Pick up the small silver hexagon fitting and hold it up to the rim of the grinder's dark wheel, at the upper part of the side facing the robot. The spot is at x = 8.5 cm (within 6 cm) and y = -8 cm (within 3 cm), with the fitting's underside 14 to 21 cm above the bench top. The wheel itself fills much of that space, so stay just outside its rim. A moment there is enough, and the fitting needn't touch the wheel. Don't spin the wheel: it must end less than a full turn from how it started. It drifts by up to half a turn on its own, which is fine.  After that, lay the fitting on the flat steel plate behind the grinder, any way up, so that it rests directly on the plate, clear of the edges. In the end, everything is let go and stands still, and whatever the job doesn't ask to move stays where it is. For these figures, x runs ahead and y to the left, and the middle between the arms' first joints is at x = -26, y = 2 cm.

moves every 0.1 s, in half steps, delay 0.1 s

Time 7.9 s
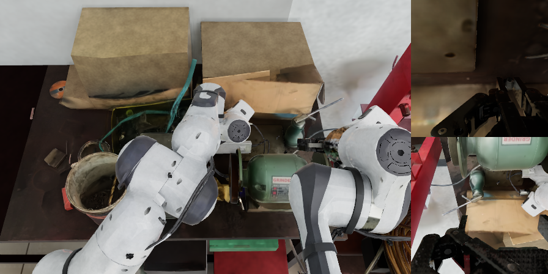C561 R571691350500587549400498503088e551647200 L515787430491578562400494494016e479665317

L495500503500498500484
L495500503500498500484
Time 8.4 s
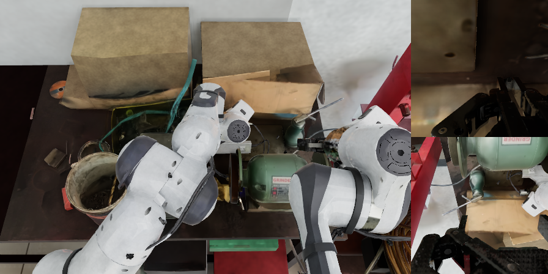C561 R571691350500587549400498503088e551647200 L515787430491578562400494494016e479665317

L495500503
L495500503
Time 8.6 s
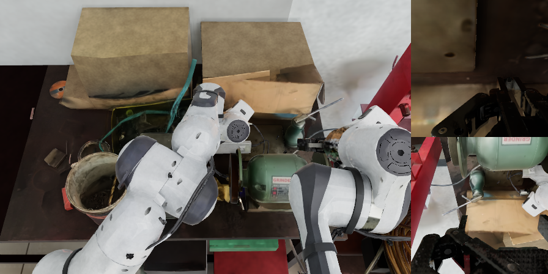C561 R571691350500587549400498503088e551647200 L515787430492578562400494494016e479665317

L495500503
L495500503
L495500503
L495500503
L495500503
L495500503
L495500503
L495500503
L495500503
L495500503
L495500503
L495500503
L495500503
L496498497496500501490
L497496492492502503490
L496492483486504502490
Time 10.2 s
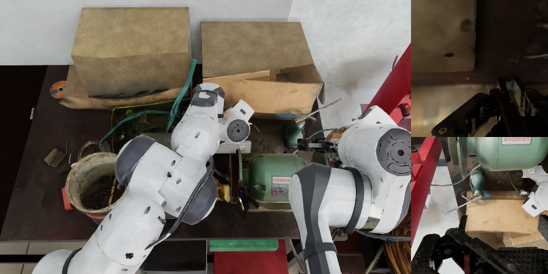C561 R571691350500587549400498503088e551647200 L515787430491579561400493494016e478664317

L499488476482506502490
L500488474478506501490
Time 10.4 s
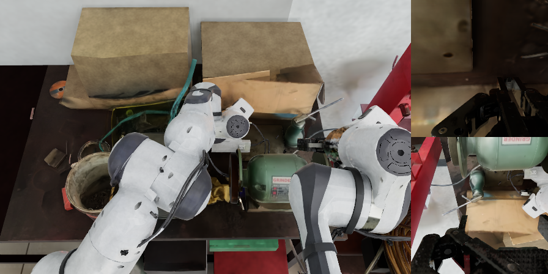C561 R571691350500587549400498503088e551647200 L515786429492582557400493497016e475662319

L503488476476506501490
L503488476476506499490
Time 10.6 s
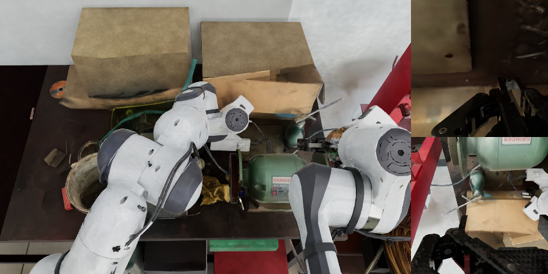C561 R571691350500587549400498503088e551647200 L515785427493586551400492499016e470659320

L504486474476504499490
L502482470478504499490
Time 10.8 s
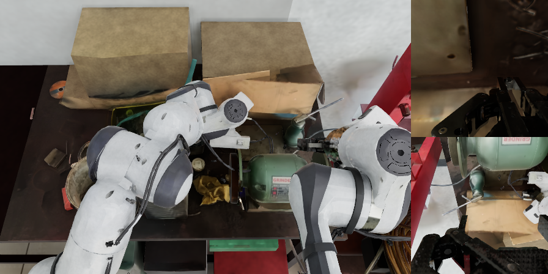C561 R571691350500587549400498503088e551647200 L515784425494590544400493501016e465657322

L504478468480502499490
L503476466482502498490
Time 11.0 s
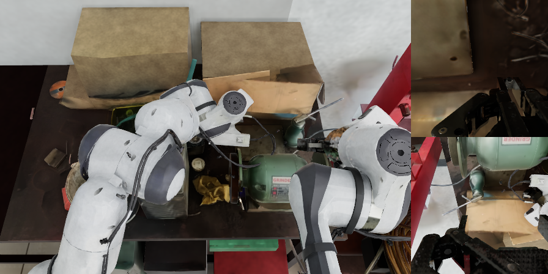C561 R571691350500587549400498503088e551647200 L515782422495593538400493503016e462656322

L501476464484502498490
L499470464486500498490
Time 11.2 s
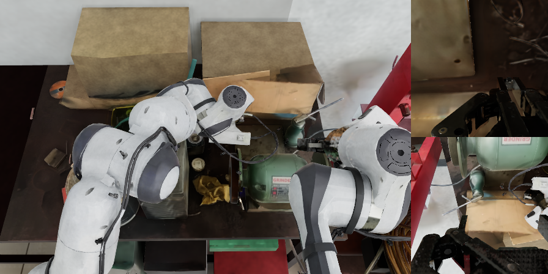C561 R571691350500587549400498503088e551647200 L515779419496595532400494503016e459653322

L499464464488498498490
L502454468492498499490
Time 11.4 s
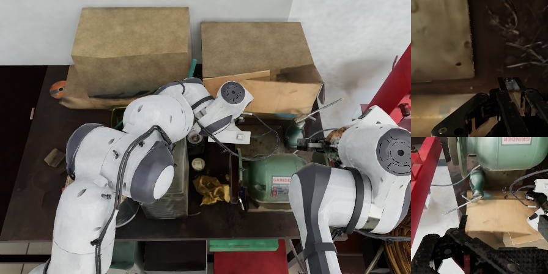C561 R571691350500587549400498503088e551647200 L515776416496596528400495503016e457651321

L500448472494498499490
L499428476
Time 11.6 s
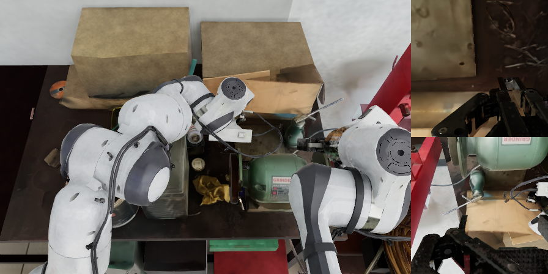C561 R571691350500587549400498503088e551647200 L515771414497596526400496502016e456647318

L501410476494500499490
L502392472
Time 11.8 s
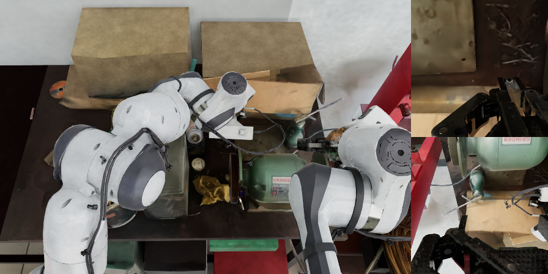C561 R571691350500587549400498503088e551647200 L515764412497597525400496501016e454643315

L501390466494500499490
L501396452
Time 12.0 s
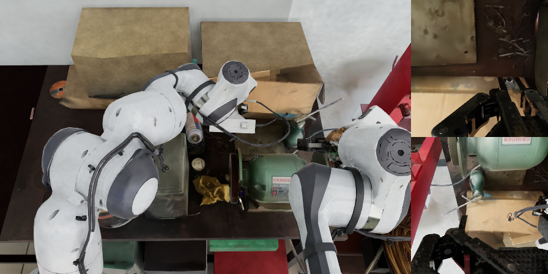C561 R571691350500587549400498503088e551647200 L516752410497597524400497501016e452638309

L502400440494500499490
L503414422
